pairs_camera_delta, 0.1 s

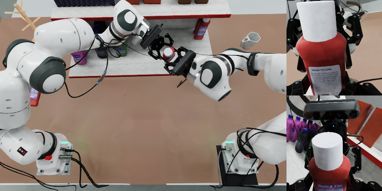R 127 -213 877, -57 -63 53, 63 -75 -20, 69. L 141 -213 914, 73 59 34, -68 69 24, 65. Camera 1044, 0 -36 -93

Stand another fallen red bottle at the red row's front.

R: position x=+0 y=-1 z=+0 rotation rx=-0.1 ry=-0.1 rz=+0.1 grip=-41 | L: position x=+0 y=+0 z=+0 grip=-33
